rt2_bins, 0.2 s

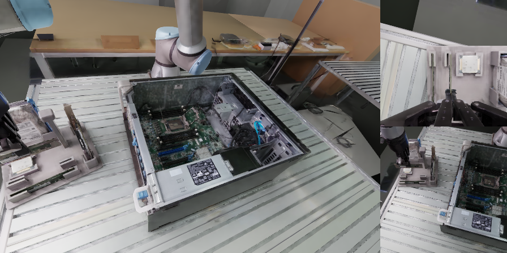R 409 -474 130, 0 1 -100, -97 -25 0, 1. Camera 727 -264 500, -57 38 -73, 39 91 18

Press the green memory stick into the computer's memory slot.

0 128 128 138 128 128 128 255
